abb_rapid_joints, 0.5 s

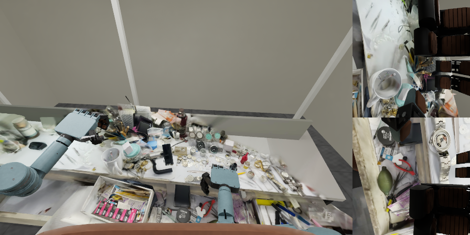R joints 124 -91 -9 76 -32 -99 -73, 384 -163 23, -22 15 -96, -73 64 26, 102, tips -76 -57 119, -106 -173 114, -80 -183 111, -14 -81 62, 5 -92 52. L joints -160 -38 8 117 43 -59 78, 508 330 251, 25 3 -97, 96 11 25, 36, tips -73 78 104, -75 121 111, -53 135 111, -12 83 62, 8 92 53. Torso joints 247. Base. Camera 57 0 698, 78 1 -63, 1 -100 -1
T_ROB_R: MoveAbsJ [123.6,-91.2,-8.9,75.6,-31.7,-99.2,-73.1], vmax, fine, tool0;
T_ROB_R: g_MoveTo 101.6;
T_ROB_R: Set_thumb [-76.3,-56.9,118.8];
T_ROB_R: Set_index [-105.5,-172.5,113.7];
T_ROB_R: Set_middle [-80.3,-183.0,110.6];
T_ROB_R: Set_ring [-14.1,-81.5,61.6];
T_ROB_R: Set_little [5.4,-91.7,52.3];
T_ROB_L: MoveAbsJ [-159.7,-38.1,7.5,117.0,43.2,-59.2,78.3], vmax, fine, tool0;
T_ROB_L: g_MoveTo 35.5;
T_ROB_L: Set_thumb [-72.7,78.1,104.4];
T_ROB_L: Set_index [-74.6,121.2,110.7];
T_ROB_L: Set_middle [-52.7,135.0,110.7];
T_ROB_L: Set_ring [-12.1,82.7,61.6];
T_ROB_L: Set_little [8.3,91.6,52.7];
Set_torso [247.3];
Set_base [0.0,0.0,0.0];

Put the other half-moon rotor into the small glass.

T_ROB_R: MoveAbsJ [123.4,-91.5,-9.2,74.7,-31.7,-99.0,-72.5], vmax, fine, tool0;
T_ROB_R: g_MoveTo 101.5;
T_ROB_R: Set_thumb [-76.5,-57.1,118.7];
T_ROB_R: Set_index [-105.7,-172.7,113.6];
T_ROB_R: Set_middle [-79.8,-182.1,110.9];
T_ROB_R: Set_ring [-14.1,-81.4,61.5];
T_ROB_R: Set_little [5.4,-91.8,52.7];
T_ROB_L: g_MoveTo 36.4;
T_ROB_L: Set_thumb [-72.5,78.2,104.2];
T_ROB_L: Set_index [-74.5,121.0,110.6];
T_ROB_L: Set_middle [-52.5,134.5,110.6];
T_ROB_L: Set_ring [-12.1,82.9,62.0];
